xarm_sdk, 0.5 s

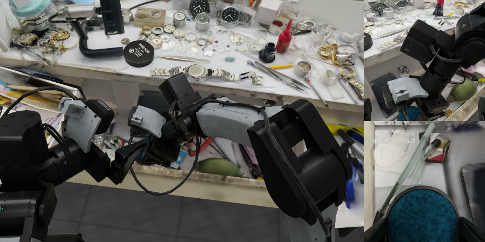R 299 133 34, 1 60 -80, 100 -7 -4, 63. L 213 153 240, 78 -55 -30, -57 -82 0, 97. Camera -121 0 779, 56 7 -82, 14 -99 1
right.set_servo_cartesian([299.3, 133.1, 34.1, -176.9, -36.9, 84.3])
right.set_gripper_position(549)
left.set_servo_cartesian([213.4, 153.5, 240.4, 179.1, -72.8, -34.1])
left.set_gripper_position(844)

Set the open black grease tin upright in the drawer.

right.set_servo_cartesian([302.3, 132.3, 26.2, -178.7, -36.0, 84.7])
right.set_gripper_position(689)
left.set_servo_cartesian([213.4, 153.5, 240.4, 179.3, -72.9, -34.3])
left.set_gripper_position(848)
